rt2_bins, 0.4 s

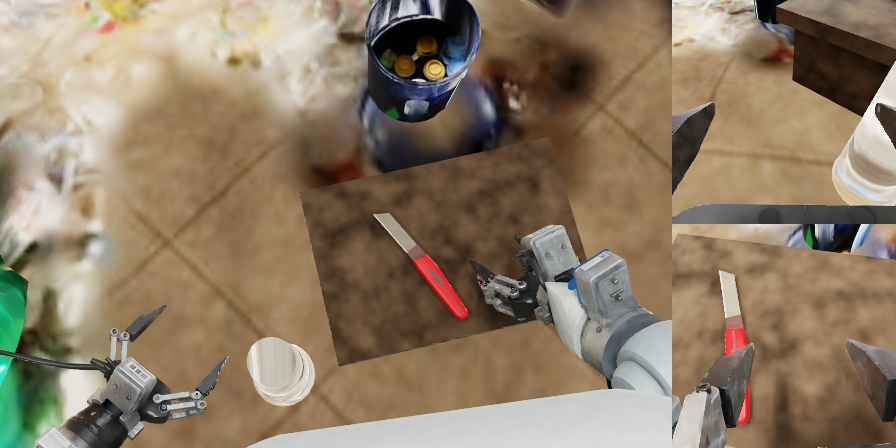R 285 -190 221, 58 29 -77, 37 -93 -7, 62. L 246 181 173, 64 -65 -41, -71 -70 0, 97. Camera 111 26 1202, 23 -3 -97, -13 -99 0

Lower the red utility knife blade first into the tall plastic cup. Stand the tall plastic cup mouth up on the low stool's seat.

0 77 141 132 121 144 152 103 76 107 98 117 118 65 13
